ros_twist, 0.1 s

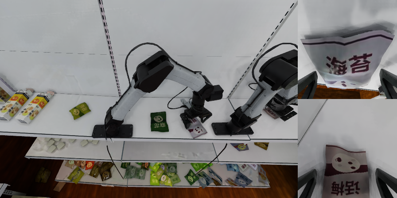R 101 -605 22, 22 -58 -78, -93 -37 1, 98. L 27 -115 16, -24 -9 -97, 33 -94 0, 98. Camera -334 150 617, 67 -4 -74, -3 -100 2

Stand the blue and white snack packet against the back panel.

right_twist: {linear: {x: 0.001, y: -0.001, z: -0.009}, angular: {x: 0.00, y: 0.00, z: 0.00}}
right_gripper: {position: 0.098}
left_twist: {linear: {x: 0.000, y: 0.000, z: 0.000}, angular: {x: -0.03, y: 0.00, z: 0.00}}
left_gripper: {position: 0.098}
